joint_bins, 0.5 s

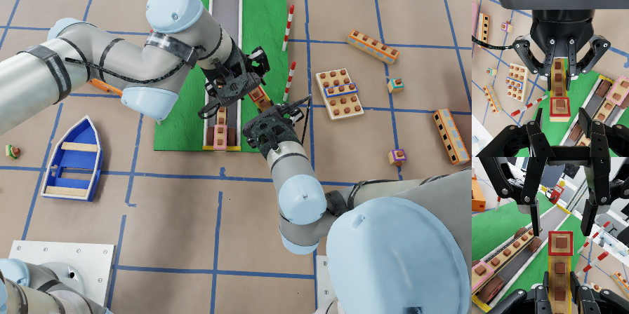R joints 112 -77 149 -224 -100 -26, 428 -105 176, 87 17 -47, 40 -80 45, 31. L joints -115 -96 -109 -45 73 125, 446 -64 234, 18 -42 -89, -40 79 -45, 55. Camera -4 -44 900, 39 1 -92, 5 -100 1

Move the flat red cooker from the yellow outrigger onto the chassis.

128 128 128 128 128 128 0 127 126 127 131 128 127 161
